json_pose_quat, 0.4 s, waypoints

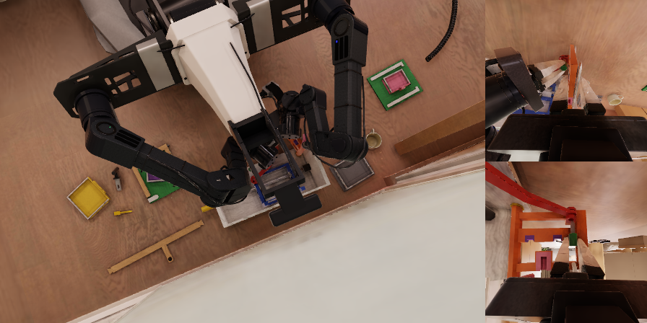R 81 124 110, -17 70 -70, -98 -19 4, 13. L 78 152 153, 1 0 -100, -17 99 0, 17. Camera 328 -115 1494, -13 6 -99, 42 91 0
{"right": {"position": [0.081, 0.124, 0.110], "rotation": [0.232, -0.705, 0.592, 0.314], "gripper": 0.013}, "left": {"position": [0.078, 0.152, 0.153], "rotation": [0.005, -0.084, 0.996, 0.000], "gripper": 0.017}}

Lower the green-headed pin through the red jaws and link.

{"right": {"position": [0.083, 0.122, 0.110], "rotation": [0.238, -0.703, 0.591, 0.315], "gripper": 0.000}, "left": {"rotation": [0.005, -0.083, 0.997, 0.000], "gripper": 0.004}}
